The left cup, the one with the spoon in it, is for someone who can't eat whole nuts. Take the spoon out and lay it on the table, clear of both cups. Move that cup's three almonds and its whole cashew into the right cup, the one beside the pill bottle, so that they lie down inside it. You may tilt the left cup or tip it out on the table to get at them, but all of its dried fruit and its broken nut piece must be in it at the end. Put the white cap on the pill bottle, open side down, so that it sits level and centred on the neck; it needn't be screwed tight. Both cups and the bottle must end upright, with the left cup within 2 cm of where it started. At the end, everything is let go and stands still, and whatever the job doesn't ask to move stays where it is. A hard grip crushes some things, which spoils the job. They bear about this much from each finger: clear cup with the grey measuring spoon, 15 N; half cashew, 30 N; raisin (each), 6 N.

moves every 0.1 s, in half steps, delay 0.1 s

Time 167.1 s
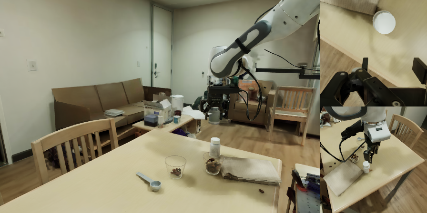C513 R567576479500600500400500497070e632457394

hold
hold
hold
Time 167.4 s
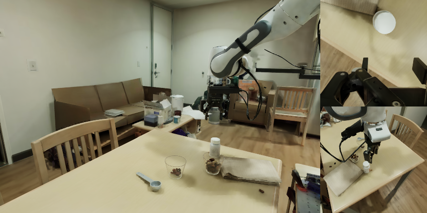C513 R567576479500600500400500497070e632457394

done
